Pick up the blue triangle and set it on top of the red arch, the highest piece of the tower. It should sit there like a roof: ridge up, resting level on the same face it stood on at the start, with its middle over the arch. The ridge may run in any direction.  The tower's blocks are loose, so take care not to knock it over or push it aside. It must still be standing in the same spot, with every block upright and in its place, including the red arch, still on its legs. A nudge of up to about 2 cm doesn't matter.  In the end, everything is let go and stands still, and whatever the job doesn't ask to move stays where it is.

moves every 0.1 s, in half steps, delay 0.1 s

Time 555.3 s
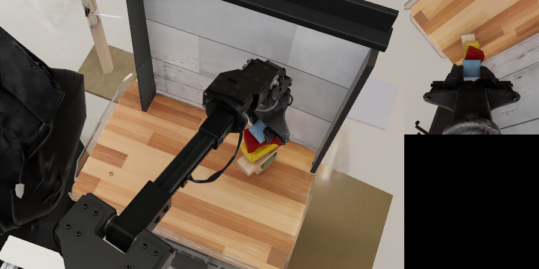C564 R523675334515599507443503582028

R503496497
R505496497
R502496499
hold
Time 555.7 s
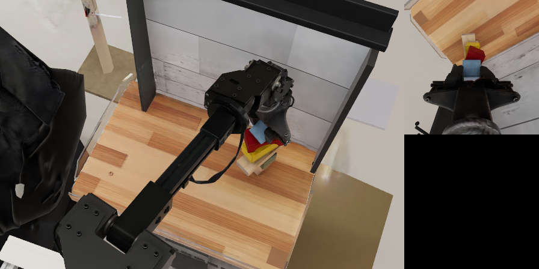C564 R524675334515599507443502582028

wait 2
R502504499
R502512501
R502510501
R500512500
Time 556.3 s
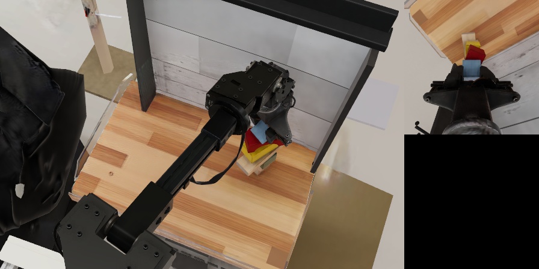C564 R524675334515599508443502582028

R500512500
R500510500
R500506500
R500504500
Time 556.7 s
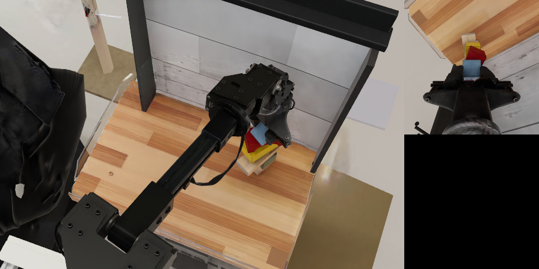C564 R524676334515599508443502582028

R500504500
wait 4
R500502500500500500516
R498502499500500500516
R498500499500500500513
hold
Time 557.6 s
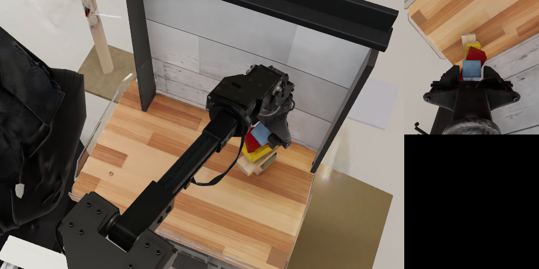C564 R524677334515599508443502582042

hold
hold
hold
R500480500500500500513
R500462500500500500513
